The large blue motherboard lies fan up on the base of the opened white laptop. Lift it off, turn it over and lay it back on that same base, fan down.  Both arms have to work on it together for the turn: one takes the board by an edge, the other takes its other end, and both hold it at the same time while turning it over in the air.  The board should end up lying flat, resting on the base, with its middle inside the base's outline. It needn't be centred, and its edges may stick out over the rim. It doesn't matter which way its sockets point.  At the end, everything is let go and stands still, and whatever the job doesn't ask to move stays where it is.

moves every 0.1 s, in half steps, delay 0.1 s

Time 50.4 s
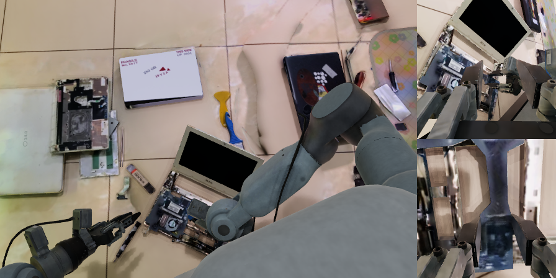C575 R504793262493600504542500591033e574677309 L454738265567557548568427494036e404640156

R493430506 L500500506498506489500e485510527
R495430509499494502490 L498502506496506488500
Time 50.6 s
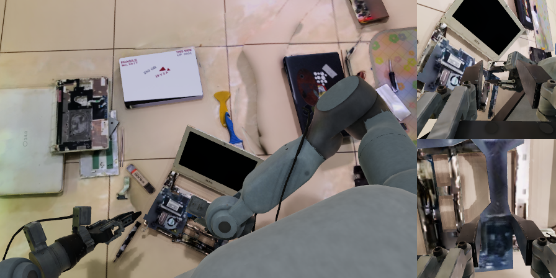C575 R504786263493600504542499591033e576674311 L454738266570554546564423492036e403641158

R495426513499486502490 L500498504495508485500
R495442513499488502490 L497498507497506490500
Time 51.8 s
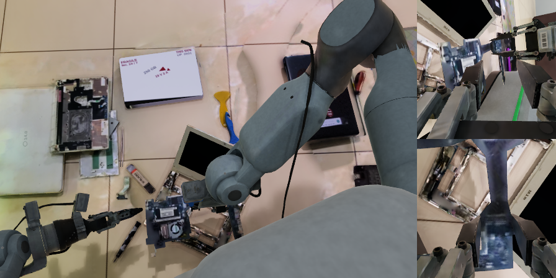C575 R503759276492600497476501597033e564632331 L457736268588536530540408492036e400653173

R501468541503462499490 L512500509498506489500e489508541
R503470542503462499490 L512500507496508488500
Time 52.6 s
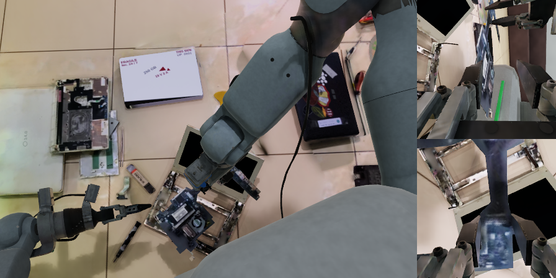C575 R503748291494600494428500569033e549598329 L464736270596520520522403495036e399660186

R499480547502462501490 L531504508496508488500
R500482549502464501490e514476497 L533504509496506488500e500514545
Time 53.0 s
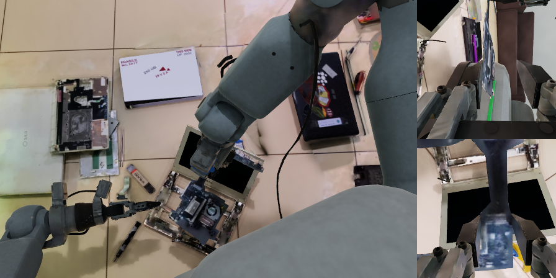C575 R505745300498600493411501546033e549592327 L471737271598512515513401497036e400664194

R491484546499466502490 L545506507496508488500
R498486544502468501490e526500506 L541506505497508490500
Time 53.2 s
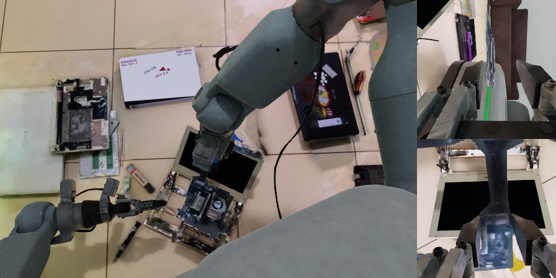C575 R503743304498600491406501534033e551591327 L475737272599507512508400498036e401666197

R500492532502478501490e536514512 L530504505498506493500e501504537
R495494518497486501490 L525504508498504495500e496496539
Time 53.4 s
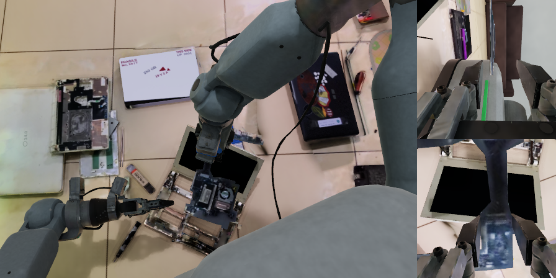C575 R504742309498600493403500525033e552591328 L479737272599504510504400498036e402667201

R495496513497486501490 L520508504
R495496518500488500490e522514509 L523506502499504497500
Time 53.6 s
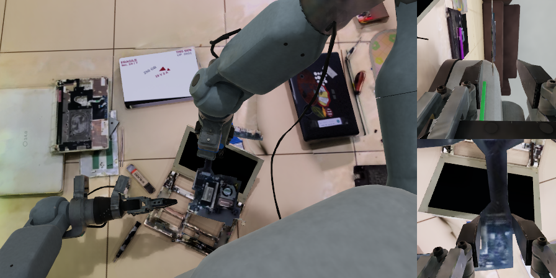C575 R503742310499600491402500519033e554591328 L481738272600503509503400499036e402667203

R501496515502490501490e528518511 L520502504
R496498505499494502490 L514500503500502496500e495492530
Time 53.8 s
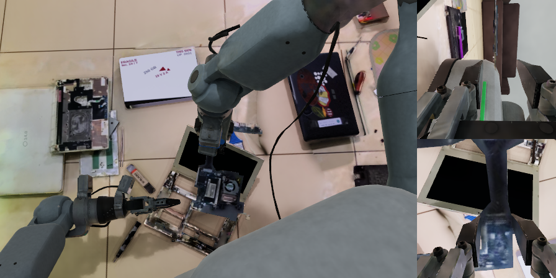C575 R504741312499600493401500515033e556592329 L483738272600502508502400499036e402668205

R497498501498494499490 L512502502e493488536
R497498507500492500490e517512507 L515506499498504499500
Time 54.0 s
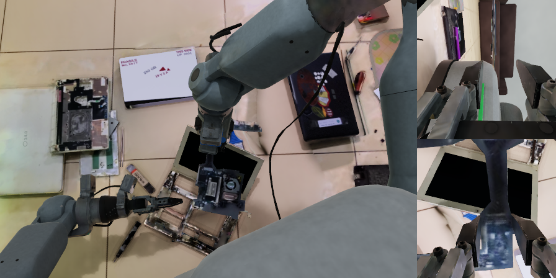C575 R504741312500600492401501513033e557593329 L483738273600501508501400500036e402667207

R496496509499490502490e523516507 L519504501499504497500
R497498503497494501490 L514502503
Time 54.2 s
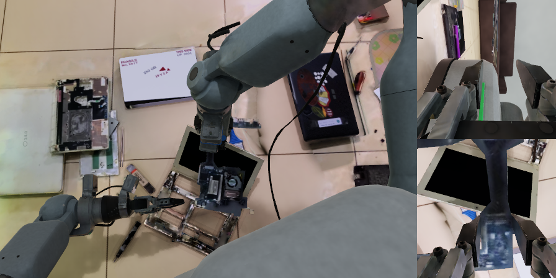C575 R504741314500600492400501509033e558594330 L485739272600500507500400500036e402667209

L507500503e496492522
Le495490519
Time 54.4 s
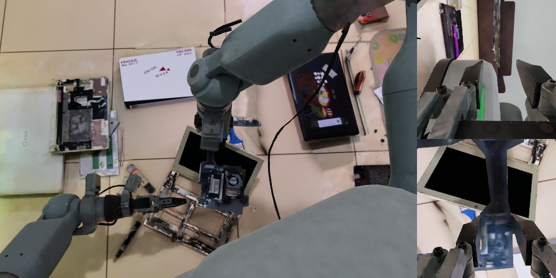C575 R504741314500600492400501509033e559594330 L485738273600499508499400500036e402667211

R498500495
R498500495
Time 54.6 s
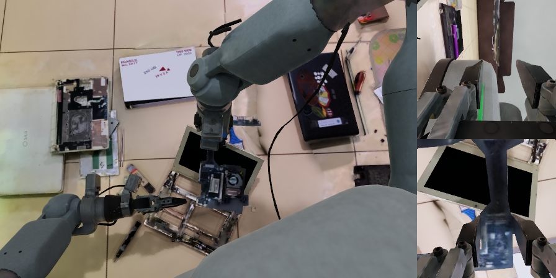C575 R503741314500600492400501509033e559594330 L485739273600499507499400501036e401666212

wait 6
L508500501
L517500500
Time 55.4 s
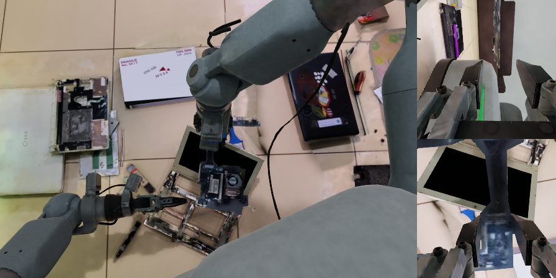C575 R503741314500600492400501508033e559595330 L486739273600500507500400500036e401666212

L529498503
L533496504e499494519
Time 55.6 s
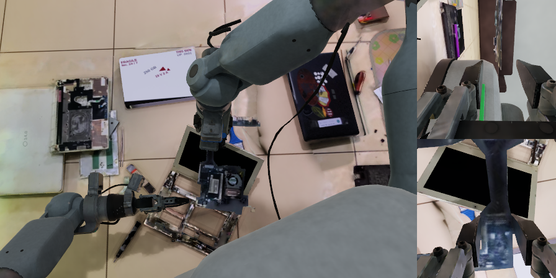C575 R503741314500600492400501508033e559595330 L488739273600500507500400500036e402666213

L525496501e495490524
L519500496
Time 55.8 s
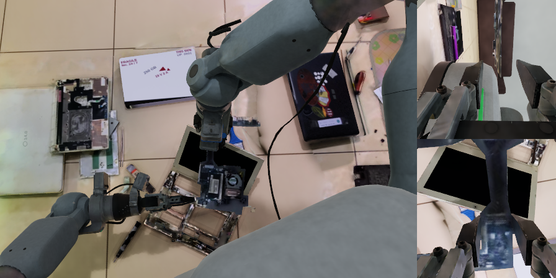C575 R503741314500600492400501508033e559595330 L492738273600499507499400500036e401666214

L517500500
L518498503
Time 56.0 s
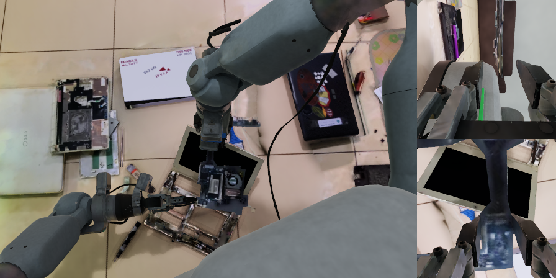C575 R503741314500600492400501508033e559595330 L493739273600500507500400500036e401666215

L516498502
L514498501e496492520
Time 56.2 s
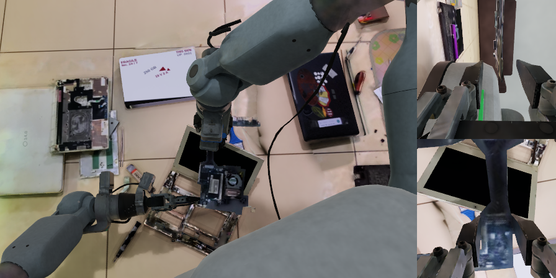C575 R503741314500600492400501508033e559595330 L495739274600500506500400500036e401666216

L514498501e497490525
L511500498
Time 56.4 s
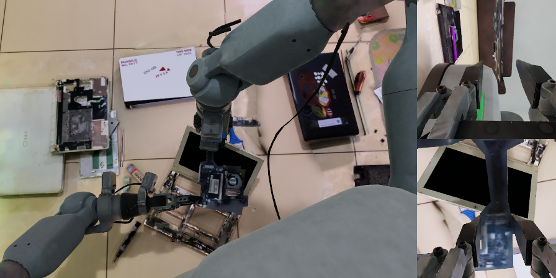C575 R503741314500600492400501508033e559595330 L496739274600500507500400500036e401665217

L504500500500500500465
L502500501500500500465
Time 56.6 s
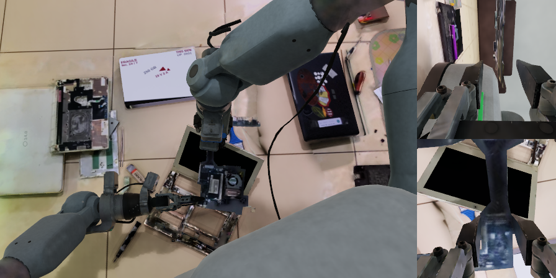C575 R503741314500600492400501508033e559595330 L497739274600500506500400500014e401665218

L499500502500500500477
hold
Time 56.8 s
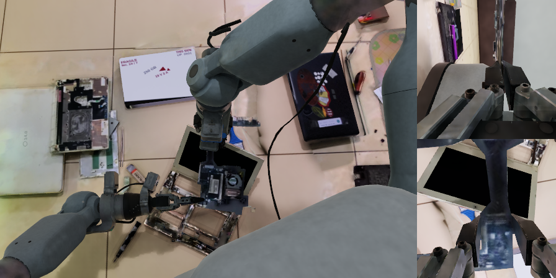C575 R503741314500600492400501508033e559595330 L497739274600500506500400500004e401665218

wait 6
R496494505506498507490 L498500506507498505497
R492488510513496511490 L498500510511496511497
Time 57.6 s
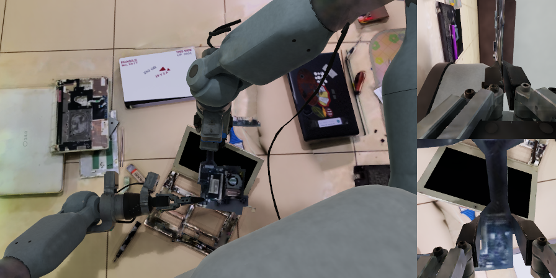C575 R503741315499600494400499508033e560594330 L497739274600501507501400499005e401664218

R490476515517494517490 L496498516518494515497
R488470519522494521490e548484499 L496496520524492520497
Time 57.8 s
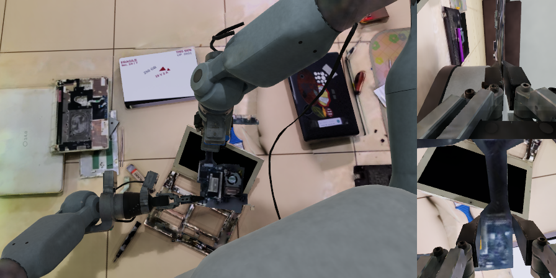C575 R501739316493600500400493505033e562592330 L496740276599506509507401493005e399662216

R489466517525492525490e555486498 L496494520525492523497
R490464515524492526490 L496492520527492525497
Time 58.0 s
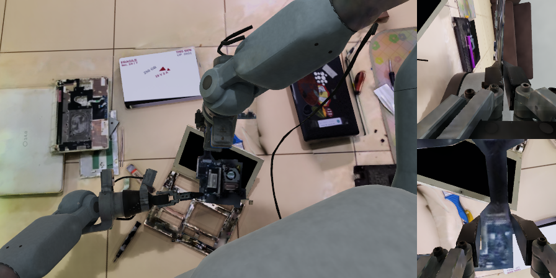C575 R500736319484598509401483501033e567591329 L496740278598514513516403484005e397660213

R492460516525492525490 L498490523527492523497
R494458515527492525490 L498488523527492523497
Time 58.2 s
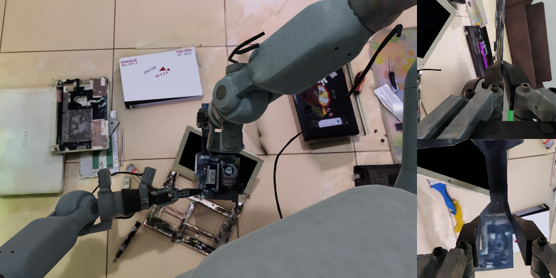C575 R498731322472594520404472495033e572589329 L495740282595524520529408473005e395656210

R497458514527492525490 L498488523527492525497
R499458513526492527490 L499486523527492525497
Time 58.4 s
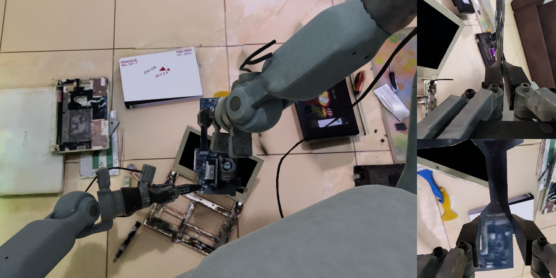C575 R497727323464590526407466490033e575588328 L494739284593529524536413467005e394654207

R499458513524492526490 L499484525527494525497
R502458511524494526490 L497482525525494525497
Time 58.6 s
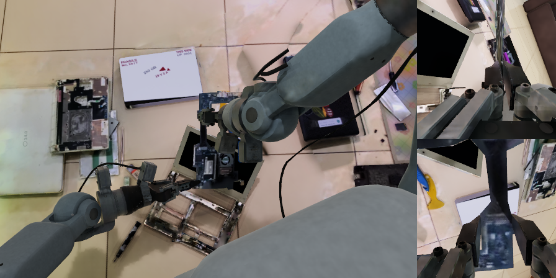C575 R497723325455583533411458484033e579588328 L494738287589535529545420460005e393651205

R501454513526494527490e598554497 L495480528527494525497
R504454512526494527490e664608486 L496480526527492525497
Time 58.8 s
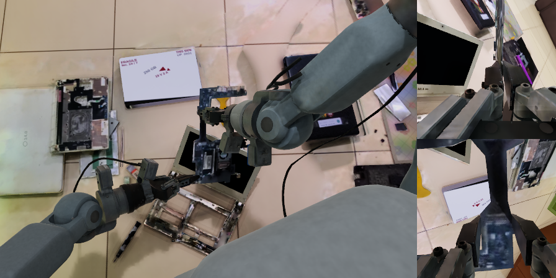C575 R496718327446574539416452475033e589593327 L493737291584541535553429454005e392649203

R509458510522496526490 L494480526527494525497
R508458512522498526490 L494478528527494525497
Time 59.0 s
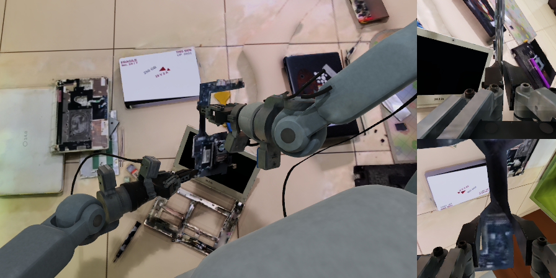C575 R497712328436562545423446467033e606605324 L492735295578546543563442448005e391647201

R508456514524498526490e618588445 L492474531527494525497
R510458513523498528490e606580436 L493472529525494525497
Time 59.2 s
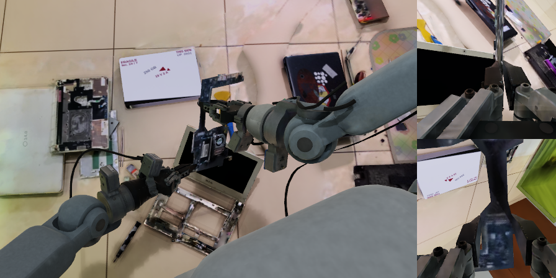C575 R497708329431554548428443462033e615612320 L491733297574548548568451445004e391646200

R512458513523496528490 L492470531527494525497
R511454515525496529490 L491468533527494525497
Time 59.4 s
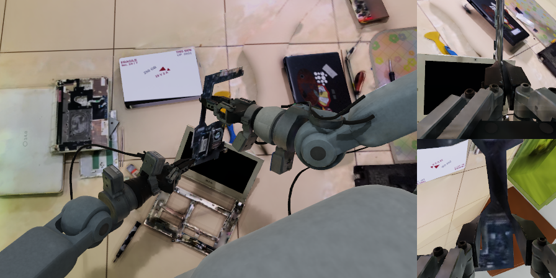C575 R498704330425543551434439455033e625619314 L490731301568550554573464442004e390645199

R512454518525498529490e574564426 L493464536527496525497
R515456517525498529490 L493462536527496525497e502504490
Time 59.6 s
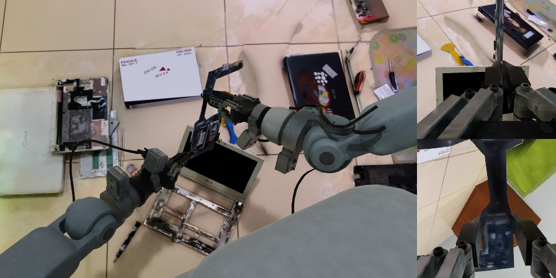C575 R499699332421530553442438448033e632625306 L488728305561551560577477441004e390645199

R515454517526498527490 L491458535527496525497e504506491
R515454517526498527490 L493458534525496525497
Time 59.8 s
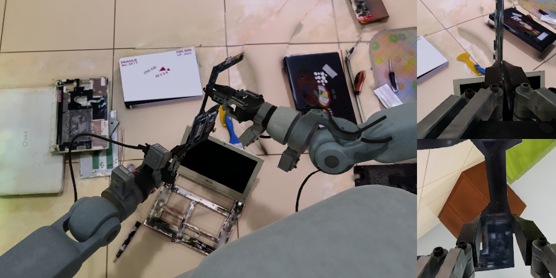C575 R500692334417513554451438439033e639633297 L486723310554551568580494441004e391645199

R517454517525498529490 L492454538526496527497
R519454518525498529490 L492452538526498527497
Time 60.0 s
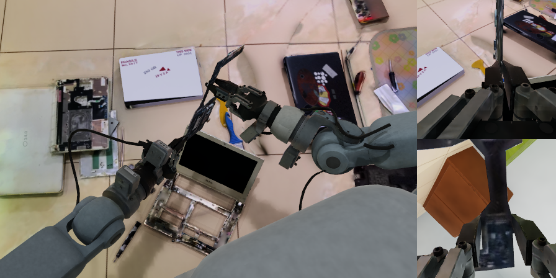C575 R501689335416503554456438435033e641638290 L485720313549550572581504442004e391645199

R520452521527500530490 L491448539527500525497
R521456519526500527490 L493448540527500525497
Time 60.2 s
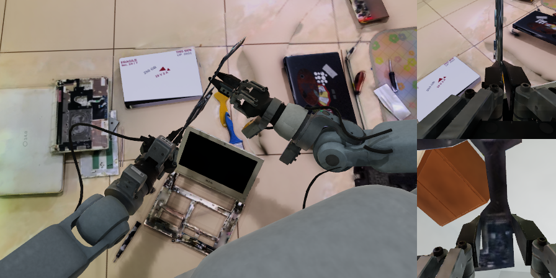C575 R502683336416489553463441429033e643646282 L483715317543547577580518443004e391646200

R520456521526502527490 L493446540526500527497
R519452522527502530490e481590422 L492440542526500527497
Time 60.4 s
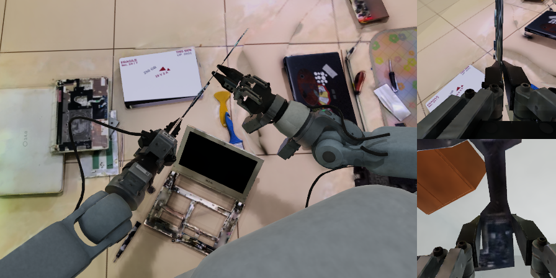C575 R503679338417476551469444423033e643654274 L482709322538544581578532446005e391646202

R519454522525502529490 L493438540524500526497
R519452522525502529490 L493436540526502527497e504508512
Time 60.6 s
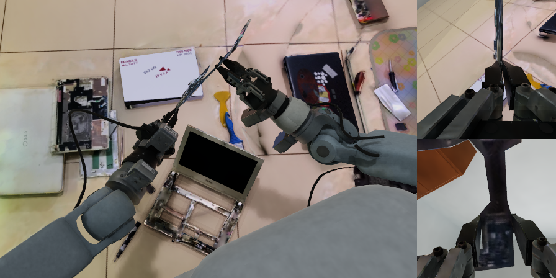C575 R505674339421463548475448418033e640663268 L480704326534541585574544450004e391646204

R517452522527502530490e446586451 L492432542526502527497e502508511
R517454524527502530490e436588456 L490432541524502526497
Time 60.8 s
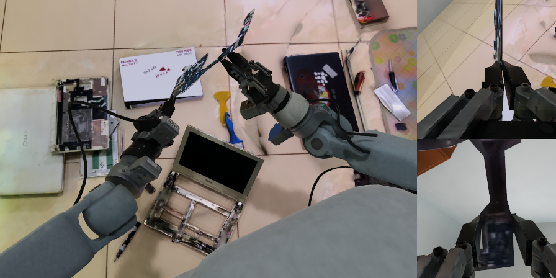C575 R507668341426450544480453414033e635671263 L479696331530535589568557454005e391646205

R516452525525504529490 L492428542524504526497
R514450525525504529490 L492422544525504529497
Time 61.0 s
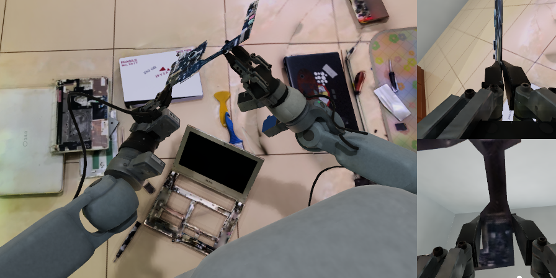C575 R508664343432438540484459410033e628679261 L477690335527531591562567459005e391646207

R511450526525504529490e410572489 L492420544525504529497
R511450528525504529490e398572493 L490418543523504528497
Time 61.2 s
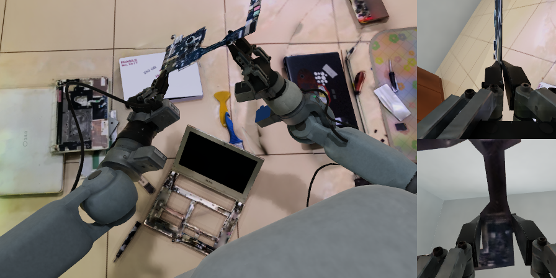C575 R510658345440428535487466407033e620686260 L476681340525525593553577465005e390645210

R509456527524506526490 L493424540520504525497
R508458524521506523490 L495430535519504522497
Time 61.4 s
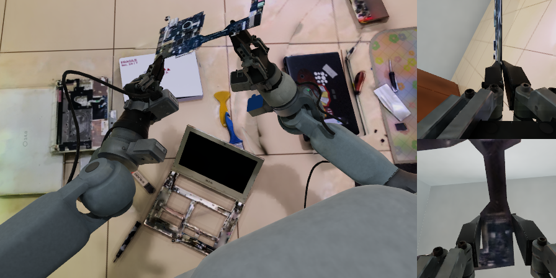C575 R511653347448420529489472404033e611692260 L475673344524520595545584471005e390643212

R505470521514504518490e419536503 L496448526514504518497e500496511
R502476518510502513490e422534491 L499460519509504514497e500498506
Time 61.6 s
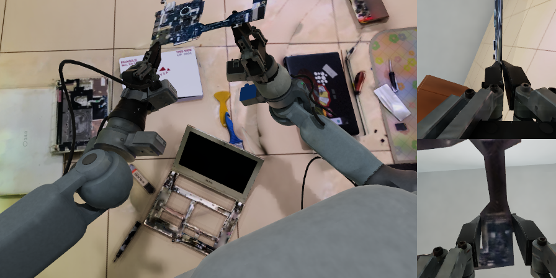C575 R511650349454415525490477403033e603696260 L474667347524516596538589475005e390642214

R502488511506502507490 L501480509504502506497
R502494505 L504492501
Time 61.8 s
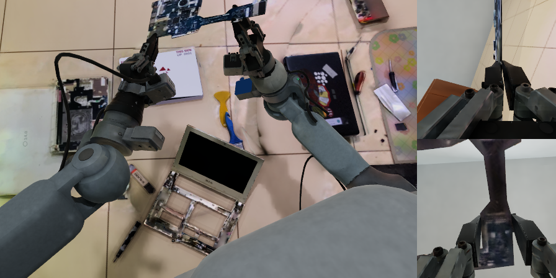C575 R511648350457413523490479403033e597698260 L474665349524515596535591477005e390642214

L505500498
L505500498
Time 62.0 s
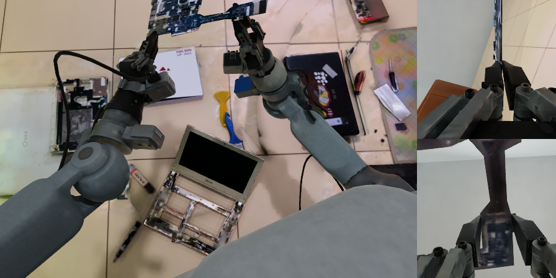C575 R511648350457413523490479403033e597698260 L474665349524515596535591477005e390642214

L505500498
L505500498
L505500498
L505500498
L503500497
L503500497
L503502497
L503502497
L503500497
L503500497
L503502497
L503502497
L503500497
L503500497
L503502497
L503502497
L503500497
L503500497
L503502497
L503502497
L503500497
R500500500500500500528 L503500497
R500500500500500500528 L503502497
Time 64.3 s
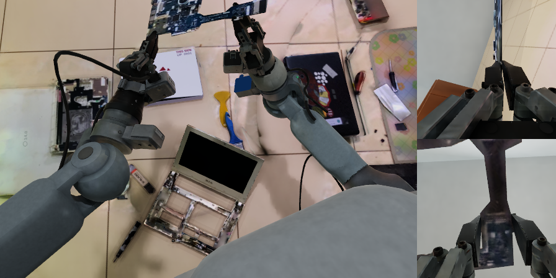C575 R511648350457413523490480403034e597698260 L474665349524515596535591477005e390642214

R500500500500500500524 L503500497
R499502497500500500508 L497496501
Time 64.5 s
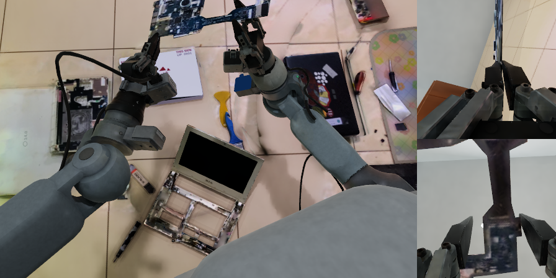C575 R512648350457413523490480403058e597698260 L474666348525516596536590476004e390642214

L497496501
L497496501
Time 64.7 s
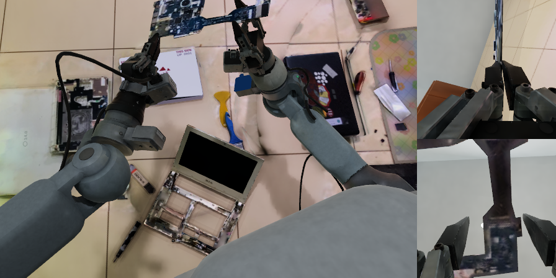C575 R512648350457413523490480403058e597698260 L475665348525516596536590476004e390642214

L497496501
L497496501
R508522495 L497496501
R518542492 L497496501
R532558500493504495500e489510457 L494498489
